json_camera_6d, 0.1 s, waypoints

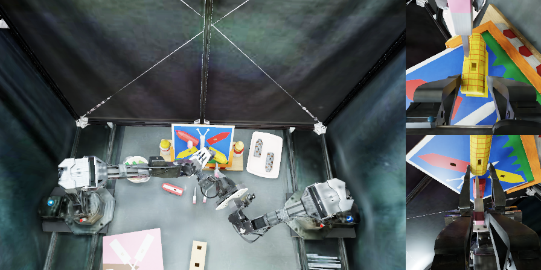R 59 157 1081, -39 -78 49, -60 62 51, 12. L 35 86 1154, 60 -13 79, -56 64 53, 32. Camera 1244, 3 -43 -90
{"right": {"position": [0.059, 0.157, 1.081], "rotation": [0.697, 0.092, 0.711, -0.600, 0.617, 0.509], "gripper": 0.012}, "left": {"position": [0.035, 0.086, 1.154], "rotation": [0.570, 0.760, -0.312, -0.557, 0.637, 0.533], "gripper": 0.032}}

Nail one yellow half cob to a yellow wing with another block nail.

{"right": {"position": [0.056, 0.147, 1.099], "rotation": [0.702, 0.085, 0.707, -0.593, 0.621, 0.513], "gripper": 0.000}, "left": {"position": [0.032, 0.088, 1.169], "rotation": [0.578, 0.753, -0.313, -0.561, 0.646, 0.518], "gripper": 0.000}}
